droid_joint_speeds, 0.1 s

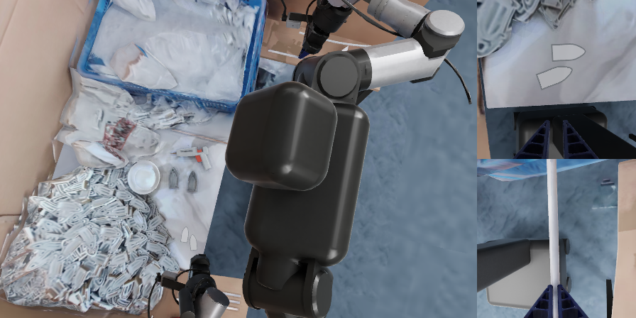R joints 67 -40 -48 -119 -100 72 -126, 24 -449 184, 31 27 -91, -2 -96 -29, 6. L joints 28 49 4 -133 57 64 67, 211 264 102, 32 -33 -89, 4 -93 36, 13. Camera 108 105 1252, 4 -16 -99, -98 -22 0

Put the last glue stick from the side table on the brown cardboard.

[-0.43, -0.24, 0.13, -0.24, -0.37, 0.21, 0.73, 1.00, -0.33, -0.13, -0.11, 0.04, 0.44, 0.00, -0.03, 0.88]
